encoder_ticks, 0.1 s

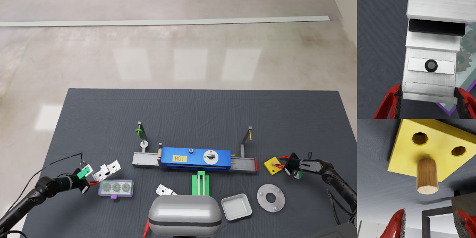R joints 17 106 -94 -153 41 -58, 446 -490 78, 37 44 -82, -77 64 -1, 42. L joints -25 89 -60 -8 43 30, 352 426 153, 35 -43 -83, -79 -62 -1, 42. Camera 62 -3 1261, 48 2 -88, -1 -100 -2
2245,3249,973,306,2518,1390,42,1769,3056,1361,1960,2541,2391,42

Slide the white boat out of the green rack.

2245,3249,973,306,2518,1390,42,1777,3060,1343,1949,2536,2411,0
